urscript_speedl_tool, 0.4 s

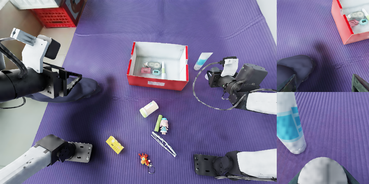R 351 514 327, -7 53 84, 100 0 8, 37. L -221 295 193, 29 71 64, 92 -3 -39, 65. Camera 560, -4 92 40, 100 4 0

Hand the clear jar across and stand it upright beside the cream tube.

speedl(in_tool([0.006, 0.004, -0.002, -0.02, 0.03, 0.01]), a=5) # right
rq_move(79) # right
speedl(in_tool([0.001, 0.003, 0.000, -0.01, 0.00, -0.02]), a=5) # left
rq_move(83) # left
